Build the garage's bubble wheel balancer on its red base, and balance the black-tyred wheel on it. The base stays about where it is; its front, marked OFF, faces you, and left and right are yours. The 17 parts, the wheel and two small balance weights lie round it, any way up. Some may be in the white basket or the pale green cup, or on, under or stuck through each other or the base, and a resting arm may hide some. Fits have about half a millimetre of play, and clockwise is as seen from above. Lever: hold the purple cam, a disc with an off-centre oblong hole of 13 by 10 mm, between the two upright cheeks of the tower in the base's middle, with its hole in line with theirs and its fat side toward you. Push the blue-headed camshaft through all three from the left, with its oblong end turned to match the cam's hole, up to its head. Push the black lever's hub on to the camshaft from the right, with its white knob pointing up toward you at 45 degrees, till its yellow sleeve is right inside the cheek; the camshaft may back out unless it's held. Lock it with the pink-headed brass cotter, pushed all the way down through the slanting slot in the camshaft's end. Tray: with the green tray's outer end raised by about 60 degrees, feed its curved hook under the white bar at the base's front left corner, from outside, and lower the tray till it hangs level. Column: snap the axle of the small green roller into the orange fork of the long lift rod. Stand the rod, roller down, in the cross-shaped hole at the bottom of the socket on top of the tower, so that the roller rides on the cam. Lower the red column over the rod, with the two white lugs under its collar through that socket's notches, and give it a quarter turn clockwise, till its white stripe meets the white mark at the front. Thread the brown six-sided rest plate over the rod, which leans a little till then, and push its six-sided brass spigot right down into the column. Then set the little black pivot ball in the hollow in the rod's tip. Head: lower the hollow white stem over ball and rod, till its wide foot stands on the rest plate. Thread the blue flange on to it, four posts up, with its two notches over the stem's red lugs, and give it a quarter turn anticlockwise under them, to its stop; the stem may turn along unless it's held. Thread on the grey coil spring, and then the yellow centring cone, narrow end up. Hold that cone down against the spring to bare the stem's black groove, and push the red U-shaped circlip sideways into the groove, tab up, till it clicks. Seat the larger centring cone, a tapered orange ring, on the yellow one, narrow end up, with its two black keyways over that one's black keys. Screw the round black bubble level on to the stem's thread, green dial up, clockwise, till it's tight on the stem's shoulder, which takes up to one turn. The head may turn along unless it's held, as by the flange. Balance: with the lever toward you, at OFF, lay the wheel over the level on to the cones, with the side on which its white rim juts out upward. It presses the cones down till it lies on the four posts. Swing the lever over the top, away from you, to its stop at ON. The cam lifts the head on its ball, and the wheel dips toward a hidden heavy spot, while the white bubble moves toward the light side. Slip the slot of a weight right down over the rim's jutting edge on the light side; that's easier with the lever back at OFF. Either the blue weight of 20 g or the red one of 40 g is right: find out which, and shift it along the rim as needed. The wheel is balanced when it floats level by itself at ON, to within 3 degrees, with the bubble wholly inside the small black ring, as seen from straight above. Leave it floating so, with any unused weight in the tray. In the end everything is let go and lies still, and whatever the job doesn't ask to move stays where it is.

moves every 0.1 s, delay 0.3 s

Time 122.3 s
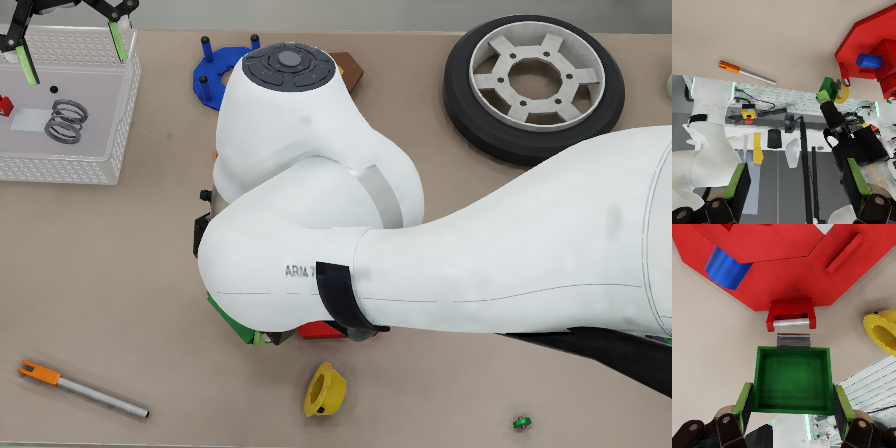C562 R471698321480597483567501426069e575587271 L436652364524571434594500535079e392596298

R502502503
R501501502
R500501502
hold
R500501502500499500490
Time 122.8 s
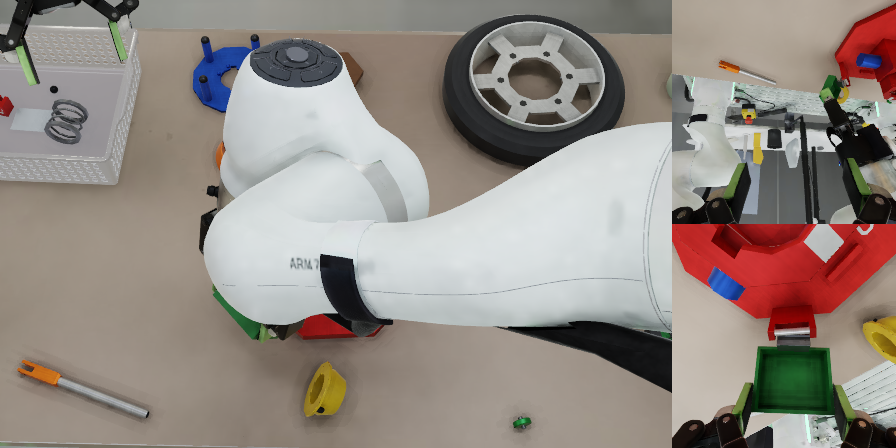C562 R472699323480597483567500426069e575587271 L436652364524571434594500535079e392596299

R501501501500497500490
R502501501500495500490
R502500501500495499490
R502500501500495499490
R502500501500496500490
R502500501500497500490
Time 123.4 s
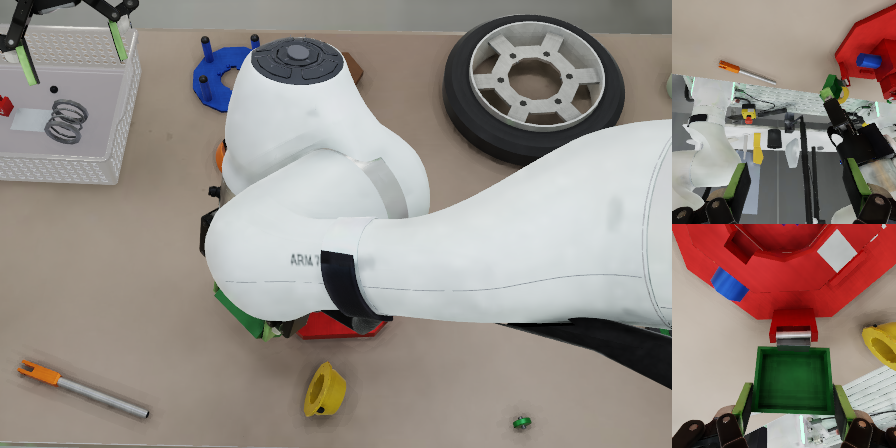C562 R473699323482597482572500431069e575587272 L436652364524571434594500535079e392596299

hold
hold
hold
hold
R500502500503500497490
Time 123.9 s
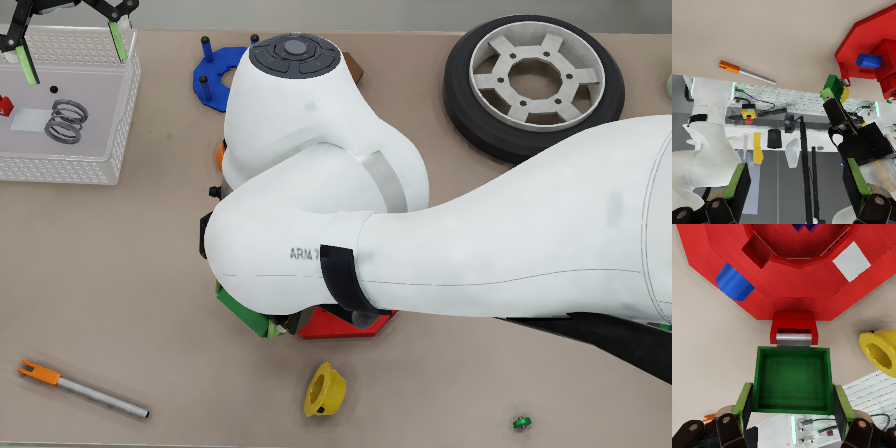C562 R473699323482597481574501433069e574587272 L436652364524571434594500535079e392596299

R499503499506500495490
R498506499510500491490
R498507499512500489490
R498508499514500488490
R499507499514501488490
R499508500514501488490
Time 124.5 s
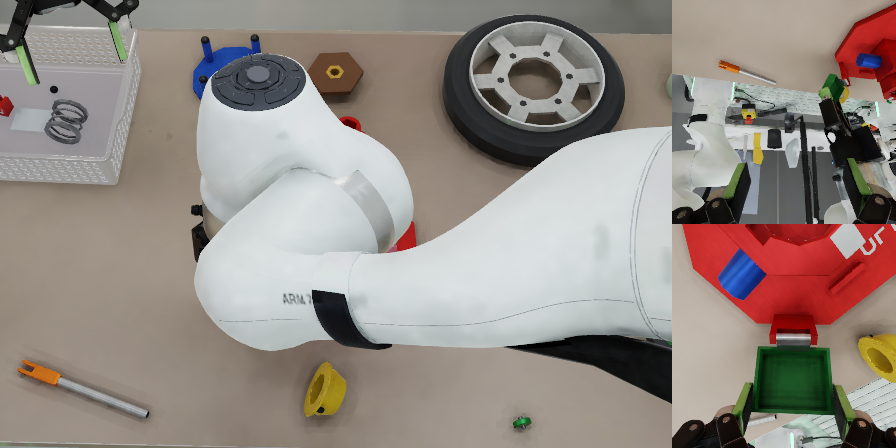C562 R473701322494600493575500434069e572588271 L436652364524571434594500535079e392596299

R499508500513500488490
R500508500513500488490
R500507501513501488490
R500508501513501488490
R500508501513500488490
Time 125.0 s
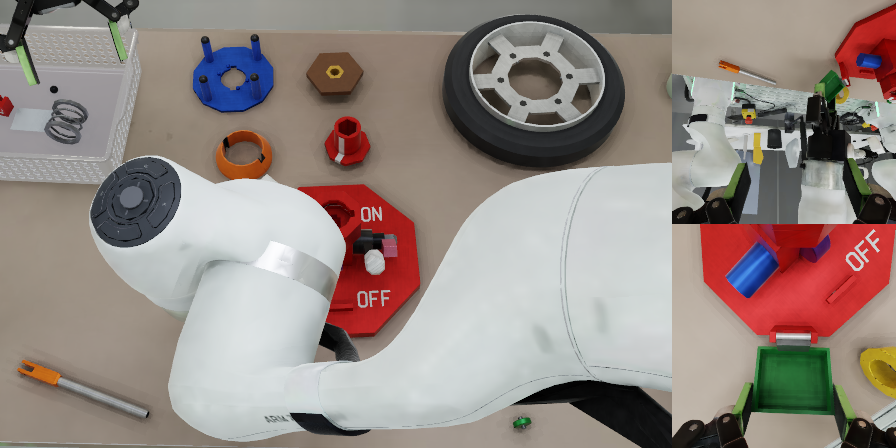C562 R473705322515597518575501434069e565591271 L436652364524571434594500535079e392596299

R501508502514500489490
R501507502514500489490
R501507502513500488490
R501507502513501488490
R501505502510501491490
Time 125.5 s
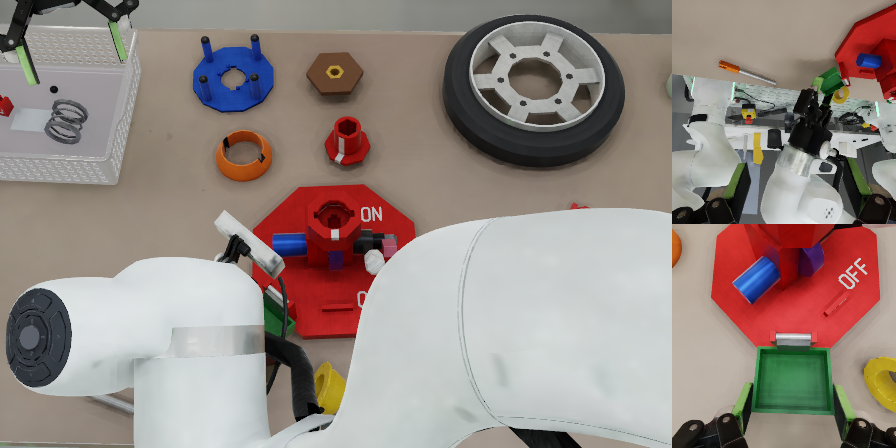C562 R473709323537583543575501434069e554598270 L436652364524571434594500535079e392596299

R501504501508500493490
R500502501503500497490
hold
hold
hold
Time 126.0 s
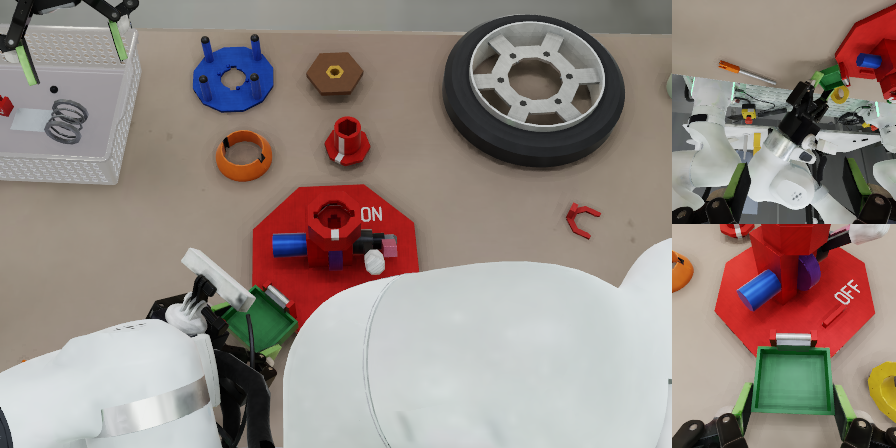C562 R474711323547570553575500434069e546603269 L436652364524571434594500535079e392596299

R500500499500500500514
R500500499500500500514
R500500499500500500514
R500500499500500500510
hold
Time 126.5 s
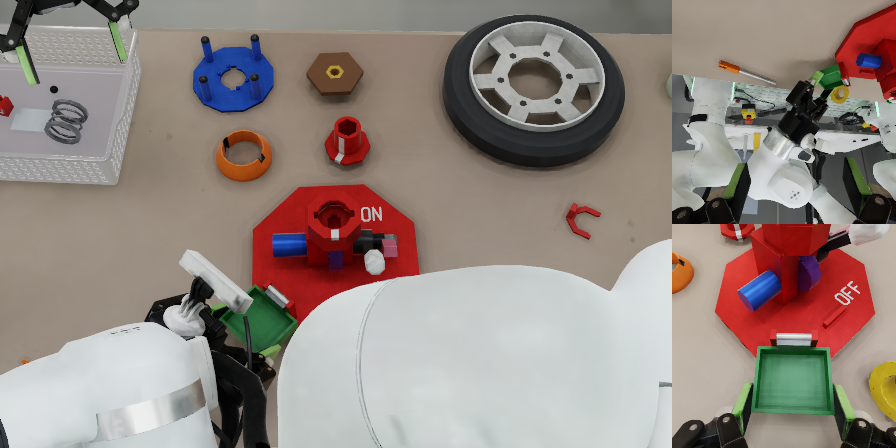C562 R474711324547570553575500434073e545604269 L436652364524571434594500535079e392596299

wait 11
R498497498
R495493495
R488486489499497500460
R484483486497494499460
R481488489493487498460
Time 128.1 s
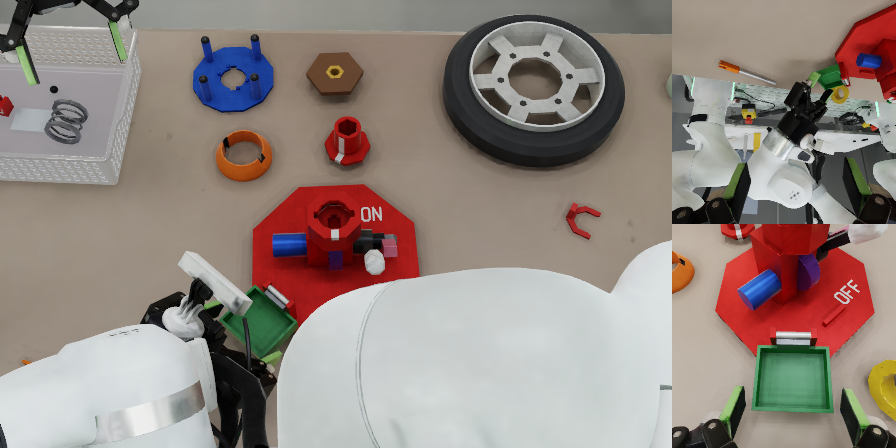C562 R472709322546571554575501434082e546603268 L436652364524571434594500535079e392596299

R479495494491482497460
R478500497489479498464
R479500497489477498472
R480500497489476498481
R480501497489477498489
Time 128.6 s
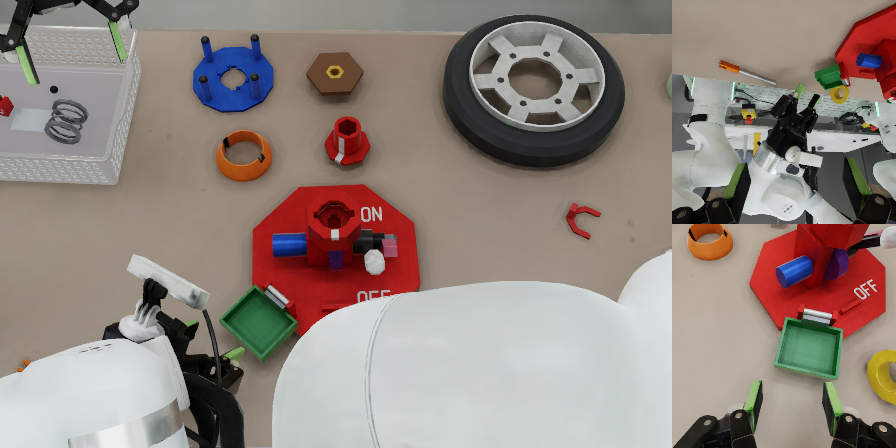C562 R463705317535576555589490456046e547602267 L436652364524571434594500535079e392596299

R478501497489477498500
R478500496488477498500
R479500496488477498500
R479500496489477497500
R478500496489477497500
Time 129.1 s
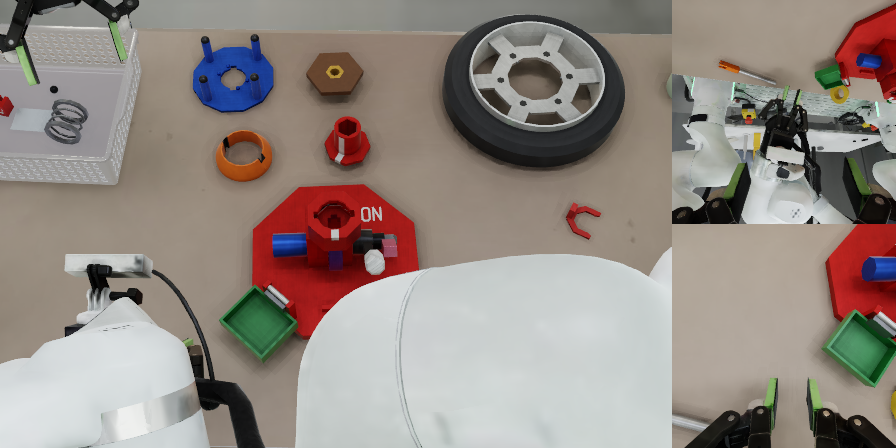C562 R450705315513587547598481507027e550600270 L436652364524571434594500535079e392596299

R477501495488477497500
R477501496488477498500
R477500496488477498500
R477500495488477497500
R477500495488477497500
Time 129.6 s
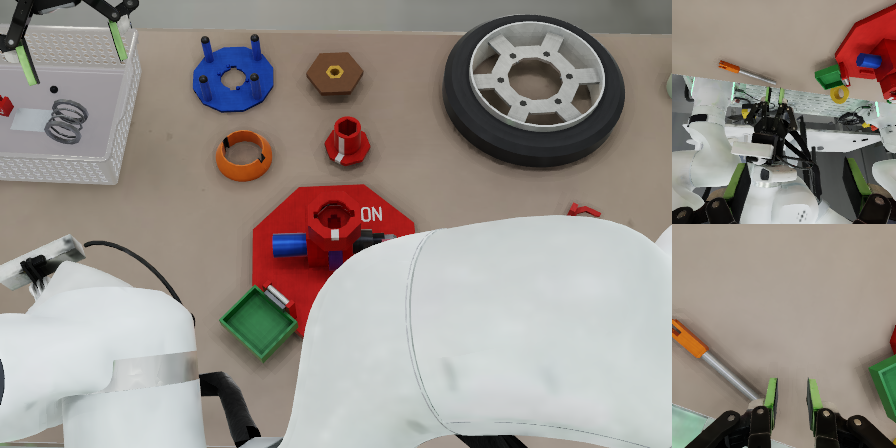C562 R440705312502594533586482548027e550602275 L436652364524571434594500535079e392596299

R478500496488477497500
R478499495488477497500
R478499496488478497500
R479499496488479498500
R485499498492485498500
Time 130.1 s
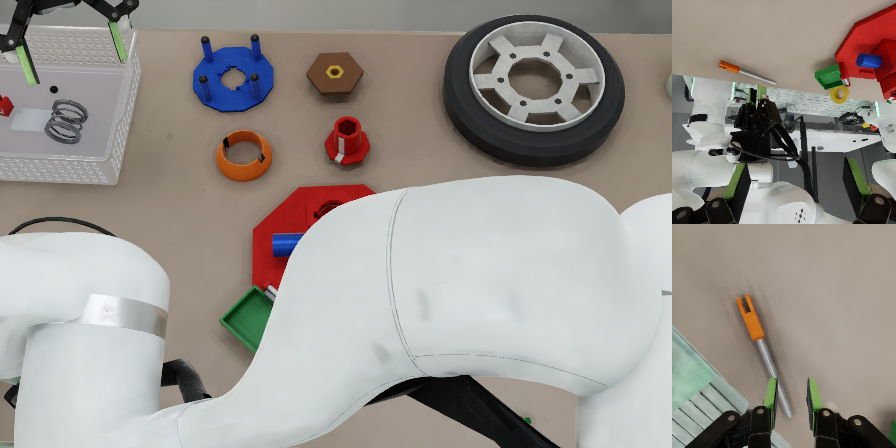C562 R428705309497599510552493585027e545612282 L436652364524571434594500535079e392596299

R490498499495491499500
R495498499498495500500
R498499501
R500500502
hold
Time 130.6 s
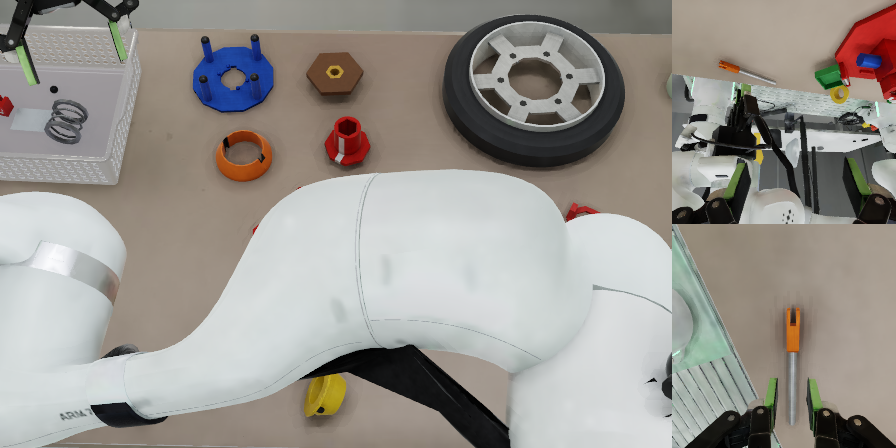C562 R422705307498600499533502594027e540620285 L436652364524571434594500535079e392596299

hold
hold
hold
hold
hold
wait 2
